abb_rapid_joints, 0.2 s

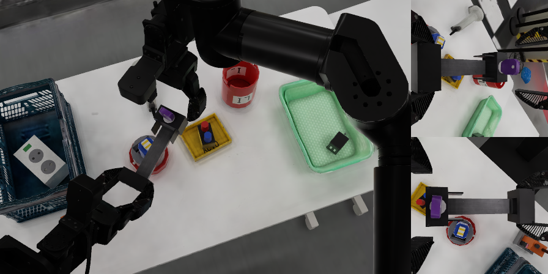R joints -109 -23 117 -70 -32 -3 77, 518 -88 328, -17 12 -98, 75 65 -5, 84. L joints -10 36 -18 -139 48 69 0, 411 32 270, 51 -64 -58, -75 -66 5, 61. Camera 129 -21 1166, 34 -12 -93, -34 -94 0
T_ROB_R: MoveAbsJ [-108.7,-22.6,117.5,-70.0,-31.7,-2.6,77.2], vmax, fine, tool0;
T_ROB_R: g_MoveTo 83.6;
T_ROB_L: MoveAbsJ [-9.9,35.8,-18.1,-139.2,47.8,69.2,0.0], vmax, fine, tool0;
T_ROB_L: g_MoveTo 61.0;

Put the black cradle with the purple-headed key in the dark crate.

T_ROB_R: MoveAbsJ [-111.8,-25.1,117.5,-72.9,-32.2,-0.4,78.2], vmax, fine, tool0;
T_ROB_R: g_MoveTo 56.2;
T_ROB_L: MoveAbsJ [-10.0,35.8,-15.7,-139.4,49.6,71.1,0.7], vmax, fine, tool0;
T_ROB_L: g_MoveTo 20.2;
